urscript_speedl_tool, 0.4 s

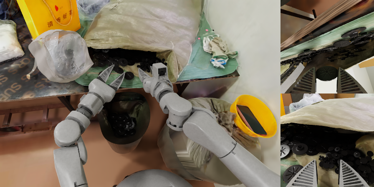R 81 555 443, -23 47 85, 97 0 26, 49. L -53 532 404, 38 19 91, -86 -29 42, 47. Camera 601, 9 87 48, 100 -10 0

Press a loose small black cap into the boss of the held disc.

speedl(in_tool([0.000, -0.004, 0.012, -0.02, 0.00, 0.01]), a=5) # right
rq_move(212) # right
speedl(in_tool([0.000, 0.001, 0.000, 0.00, 0.00, 0.00]), a=5) # left
rq_move(184) # left
